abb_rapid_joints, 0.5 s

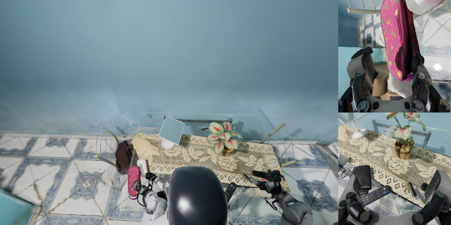R joints -110 -61 147 -118 -18 -43 53, 354 -456 283, 90 35 -26, 35 -94 -3, 120. L joints 101 -91 -71 -115 145 6 -68, 371 285 85, 63 57 -53, -1 -67 -74, 65. Camera -49 47 1281, 68 1 -74, -1 -100 -3
T_ROB_R: MoveAbsJ [-110.3,-61.5,147.1,-117.5,-17.8,-42.7,53.2], vmax, fine, tool0;
T_ROB_R: g_MoveTo 120.2;
T_ROB_L: MoveAbsJ [100.7,-91.5,-70.6,-115.0,145.3,5.6,-68.3], vmax, fine, tool0;
T_ROB_L: g_MoveTo 64.8;

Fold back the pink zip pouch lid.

T_ROB_L: MoveAbsJ [102.0,-91.0,-74.0,-112.4,143.9,7.0,-64.0], vmax, fine, tool0;
T_ROB_L: g_MoveTo 64.2;
